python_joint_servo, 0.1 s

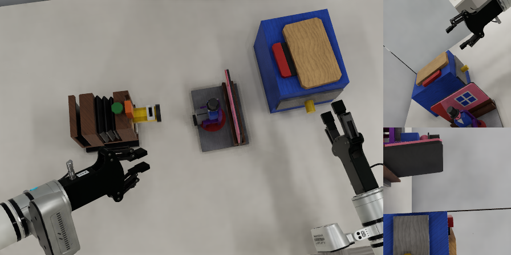R joints -17 107 -133 -60 -149 57 86, 356 -245 154, 98 19 0, -1 0 100, 59. L joints -14 -75 140 87 23 29 -19, 324 87 163, 37 -82 -44, -76 0 -65, 20. Camera 168 24 921, 26 -4 -97, -14 -99 0
right.servo_j([-0.290, 1.875, -2.321, -1.052, -2.604, 0.996, 1.494])
right.gripper.move(0.059)
left.servo_j([-0.251, -1.316, 2.445, 1.510, 0.407, 0.507, -0.327])
left.gripper.move(0.020)

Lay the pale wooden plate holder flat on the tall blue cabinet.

finish()
